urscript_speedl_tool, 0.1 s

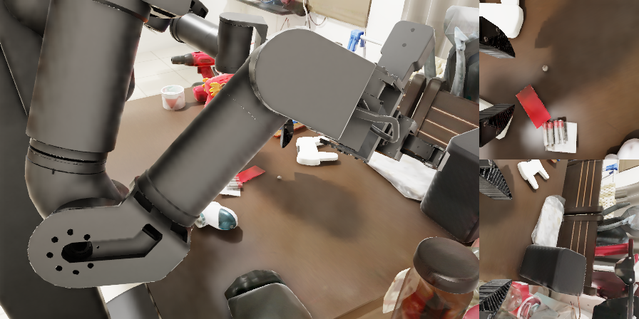R 261 325 512, 56 58 59, 72 3 -70, 105. L 74 515 823, 0 100 1, -100 0 -10, 68. Camera 598, 0 56 83, 100 1 0

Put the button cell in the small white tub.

speedl(in_tool([0.000, 0.000, 0.000, 0.00, 0.00, 0.00]), a=5) # right
rq_move(0) # right
speedl(in_tool([0.030, -0.035, -0.006, -0.01, -0.01, -0.29]), a=5) # left
rq_move(91) # left
